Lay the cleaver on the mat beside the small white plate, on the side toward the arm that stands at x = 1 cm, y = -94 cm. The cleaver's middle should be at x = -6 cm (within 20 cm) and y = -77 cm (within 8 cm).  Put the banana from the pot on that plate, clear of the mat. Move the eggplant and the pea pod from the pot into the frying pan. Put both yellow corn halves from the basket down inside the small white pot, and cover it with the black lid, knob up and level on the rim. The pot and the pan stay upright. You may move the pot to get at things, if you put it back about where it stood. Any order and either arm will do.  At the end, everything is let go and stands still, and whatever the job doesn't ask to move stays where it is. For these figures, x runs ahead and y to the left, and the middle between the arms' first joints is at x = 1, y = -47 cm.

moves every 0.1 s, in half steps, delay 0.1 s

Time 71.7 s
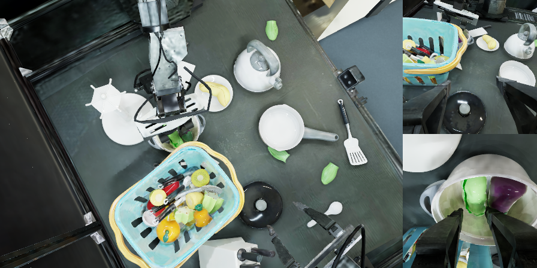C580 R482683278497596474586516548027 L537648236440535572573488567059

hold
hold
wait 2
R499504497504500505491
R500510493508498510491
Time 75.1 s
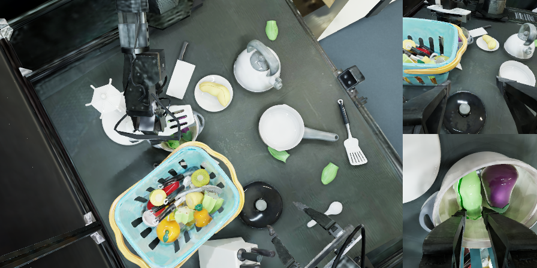C580 R480685279514599492597488522018 L537648236440535572573488567059

R501504505502514501500
R501506505502508501500
R500506507
R501504505
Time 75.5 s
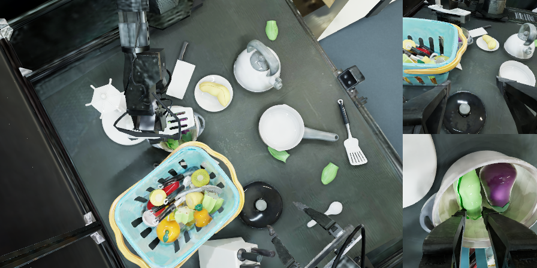C580 R480685278513599491598488514018 L537648236440535572573488567059

R501504505
R502506508
R503506507
R501504505
R501506505
R502494504498494503513
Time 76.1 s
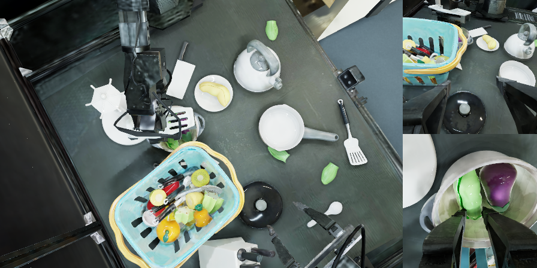C580 R480685278513599491598488514018 L537648236440535572573488567059

R502482501496488507513
R510472503492478505508
R516468505492470502500
R526474506491466499500
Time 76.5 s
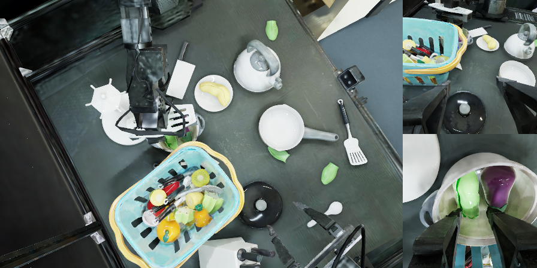C580 R481683279511599490597492523031 L537648236440535572573488567059

R530484508493468496500
R526488506494476494500
R521490503494482494500
R521490503495482497500
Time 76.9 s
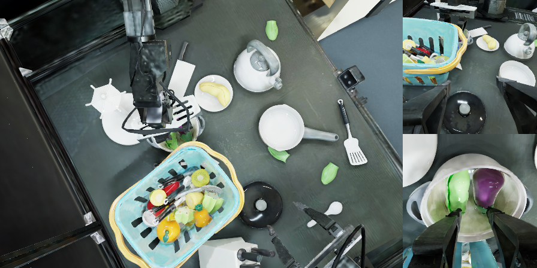C580 R484681281514598490591491540031 L537648236440535572573488567059

R521490503495482497500
R521490503495482497500
R517496503495486497500
R513500501495486497500
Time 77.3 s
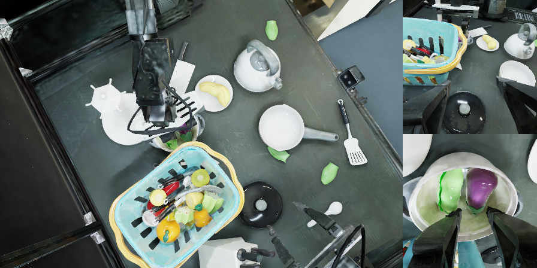C580 R487681281517598490587490549031 L537648236440535572573488567059

R510498499495490497500
R507496500
R505496499
R504494500
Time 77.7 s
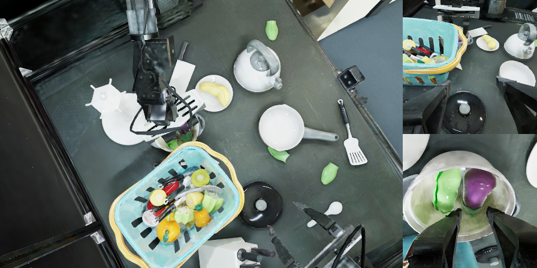C580 R488682282518598490584490553031 L537648236440535572573488567059

R503494499
R504494498
R504494498
R503496499
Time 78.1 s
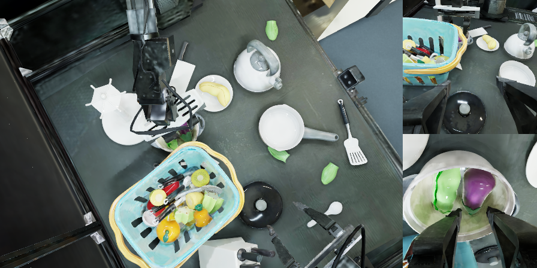C580 R488682282518598490584490553031 L537648236440535572573488567059

hold
hold
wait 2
R501506498
R501512498502498501500
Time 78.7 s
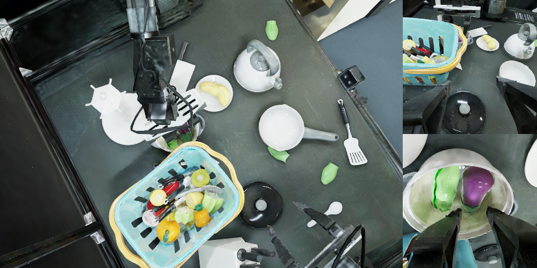C580 R489681281519598489584490554031 L537648236440535572573488567059

R501512498
R502520501505496503500
R502522497505494503500
R502520497505494503500
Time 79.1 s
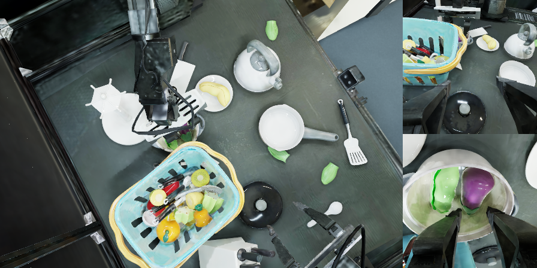C580 R489682282518598489583490554031 L537648236440535572573488567059

R500518496
R500518496
R498520496
R499520497
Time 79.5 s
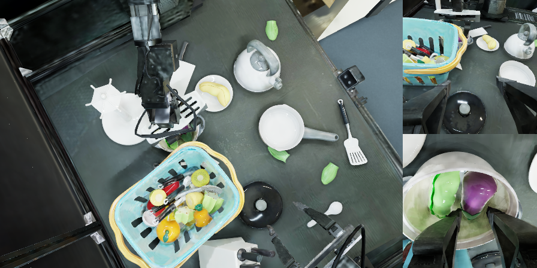C580 R489685282517598491582490556031 L537648236440535572573488567059

R498516499
R499514502
R499512502
R498510503
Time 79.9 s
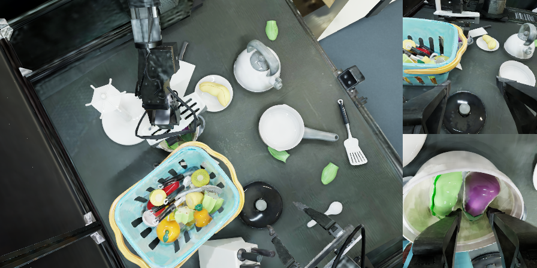C580 R489686281517598491582491557031 L537648236440535572573488567059

R499510502
R499512502
R499508502
R499506502
hold
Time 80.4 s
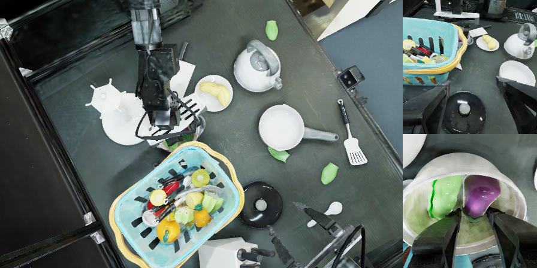C580 R489687281517598491582491557031 L537648236440535572573488567059

hold
R499504502500502500469
R499502502500502500469
R500502500500500500473
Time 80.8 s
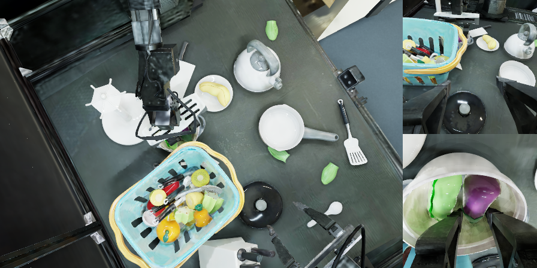C580 R489687281517598491582491556027 L537648236440535572573488567059

R499502502501500498474
R501502503501500498475
R499502502500500500475
hold
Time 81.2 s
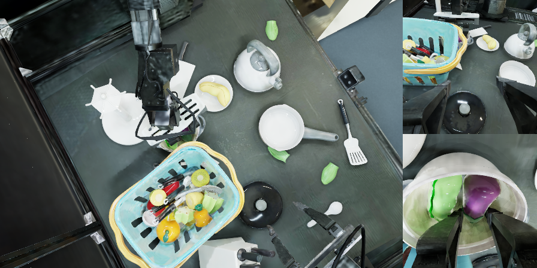C580 R489687281518598491582490556027 L537648236440535572573488567059

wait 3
R500500500
R498496499
R498492499
R498488499
R497488498
R498488496
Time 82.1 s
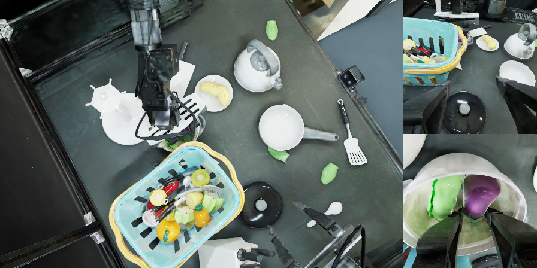C580 R489687281518598492582490557026 L537648236440535572573488567059

R500488493
R498488492
R498488492
R498488492
R501488491
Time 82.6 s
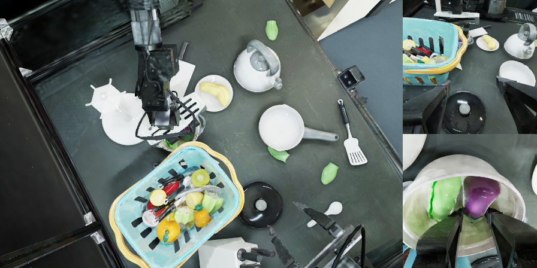C580 R489687282518598493582490557026 L537648236440535572573488567059

R500490493
R499490495
R498494496
R501496498
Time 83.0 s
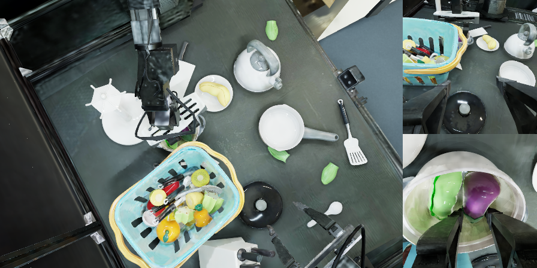C580 R489686281517598492582490557026 L537648236440535572573488567059

hold
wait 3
R499482497498504503490
R496464495497506510490
R498446496495506513490
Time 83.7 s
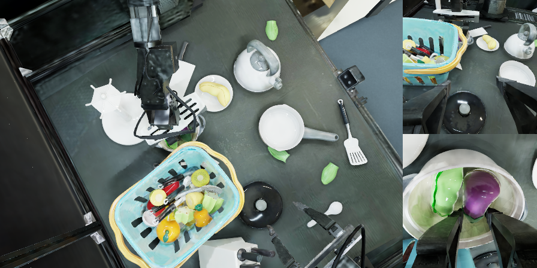C580 R488684281516598490583492555026 L537648236440535572573488567059

R502440501495504513490
R514424508492500514490
R526410515490496517490
R551434524496478511490
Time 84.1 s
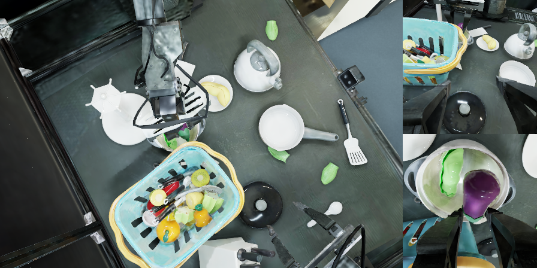C580 R489671281508599486586501551026 L537648236440535572573488567059

R569468529501462505490
R574500528506456501490
R575514526509454501490
R580518522507452500490
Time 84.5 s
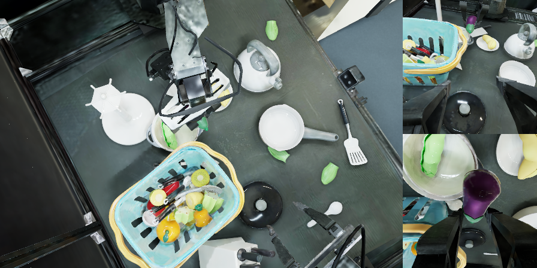C580 R500665285507599486573504568026 L537648236440535572573488567059

R581520520509452501490
R584520515507454500490
R585520513508456498490
R560518508507470500490
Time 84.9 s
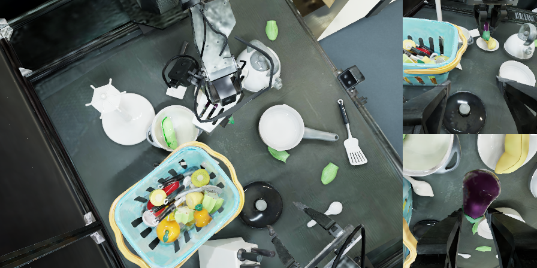C580 R514666288511599492551502586026 L537648236440535572573488567059

R561518506507472500490
R570518504504466500490
R565520504504468500490
R571518505505468499490
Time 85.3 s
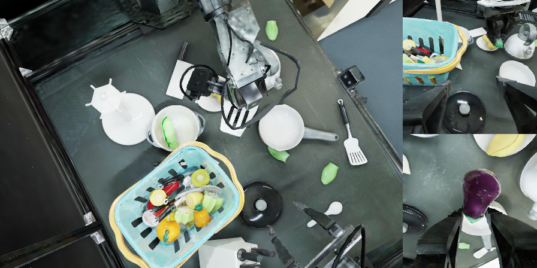C580 R526668288513599496535500594026 L537648236440535572573488567059

R574520500507466500490
R569518502505470499490
R573518502505468499490
R577520499505466499490
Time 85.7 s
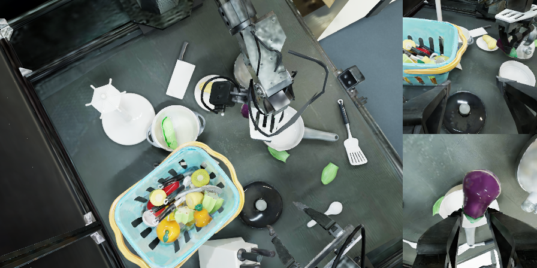C580 R538669288514599500517498599026 L537648236440535572573488567059

R570518500505468499490
R565528504505470499490
R557536502504472500490
R543532502504480500490
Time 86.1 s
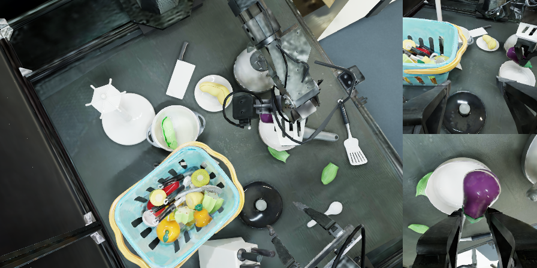C580 R549672287515599505498495600026 L537648236440535572573488567059

R525534505503488499490
R513538505502494501490
R506540506
R504538509
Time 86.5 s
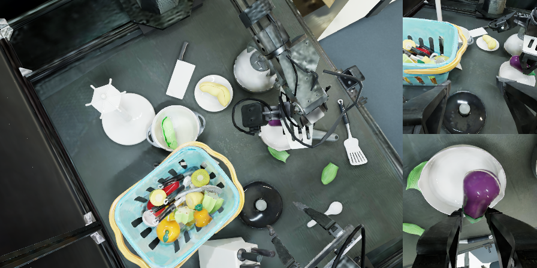C580 R554677287515599506492495600026 L537648236440535572573488567059

R501536510
R499530513505496503490
R501526510
R501526505502496501490
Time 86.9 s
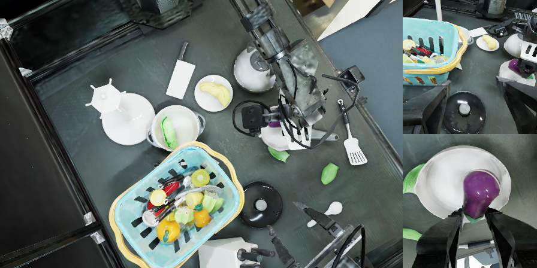C580 R554681287514599507492495600026 L537648236440535572573488567059

R503526502
R505528503498498499490
R503524507
R501520510
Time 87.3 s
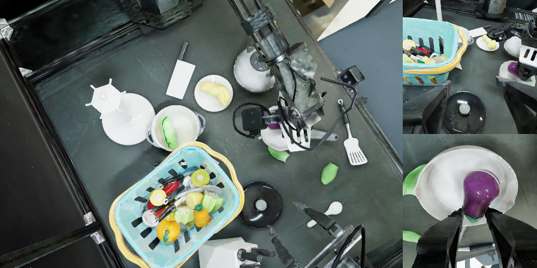C580 R555683286515599505492496600026 L537648236440535572573488567059

R498516511
R501514510
R500514512
R500512512
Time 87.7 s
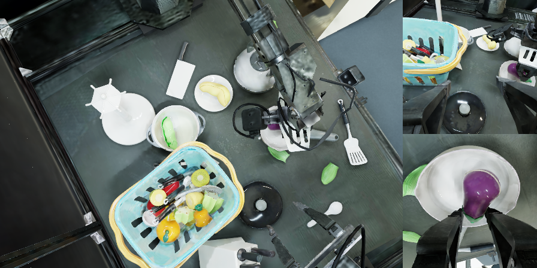C580 R555683286516599505492496600026 L537648236440535572573488567059

R499510509
R500508504
R499504502
R500500500
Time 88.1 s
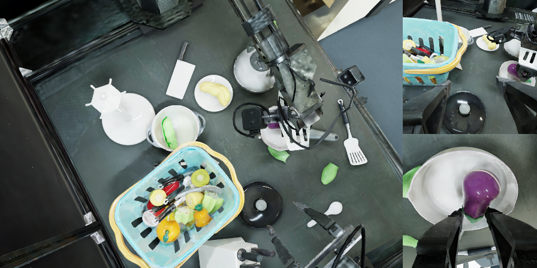C580 R555685287515599506491495600026 L537648236440535572573488567059

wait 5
R500500500500500500514
R500500500500500500509
R500500500500500500506
hold
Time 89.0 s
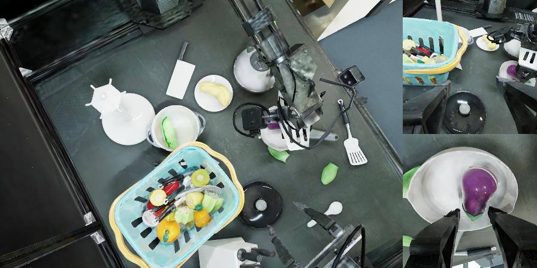C580 R555685287515599506491495599035 L537648236440535572573488567059

hold
hold
R497464493497500498500
R497428486496500495500
R470412487494510499500
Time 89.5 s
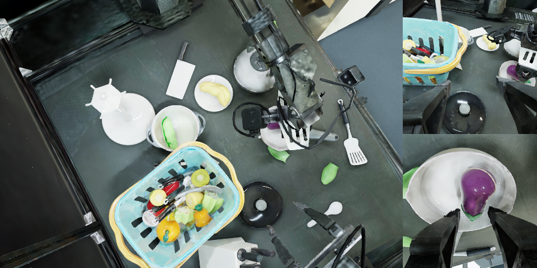C580 R555685288514599507491495599035 L537648236440535572573488567059

R443412487493522503500
R418436486493534508500
R408460487492538509500
R431478491493528508500
